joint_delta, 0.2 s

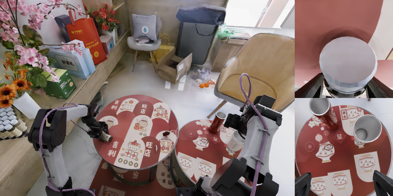R joints -40 76 78 -67 -2 -5, 236 -498 242, 35 -24 -91, -56 -83 0, 80. L joints -6 117 74 -55 24 -72, 317 207 22, -18 -38 -91, 92 -38 -2, 51. Camera -98 -53 813, 69 -2 -72, -2 -100 1

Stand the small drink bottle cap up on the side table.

R500500500500500500499 L499498500504500500494
